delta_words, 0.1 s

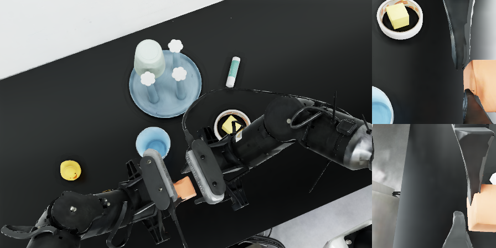R 15 573 40, -57 75 -33, -41 9 91, 51. L -20 595 25, 64 74 20, 39 -10 -91, 25. Camera 765, 0 97 25, 100 0 0

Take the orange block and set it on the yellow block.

R left 4 down 10 near 1 tipright 1 open 1 L right 0 tipaway 0 close 4
